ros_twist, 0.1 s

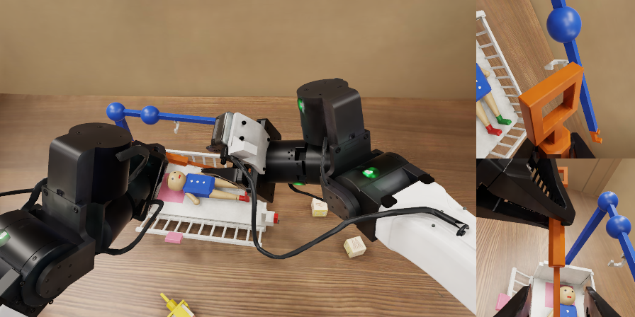R 307 63 301, 23 92 -32, 93 -12 33, 32. L 317 150 299, 88 -9 -47, 41 -36 84, 14. Camera 7 -5 703, 60 6 -80, 5 -100 -4

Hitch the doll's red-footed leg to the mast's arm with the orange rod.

right_twist: {linear: {x: 0.069, y: -0.053, z: 0.034}, angular: {x: -0.12, y: -0.04, z: -0.28}}
right_gripper: {position: 0.027}
left_twist: {linear: {x: -0.053, y: 0.004, z: -0.025}, angular: {x: -0.03, y: 0.05, z: 0.08}}
left_gripper: {position: 0.000}
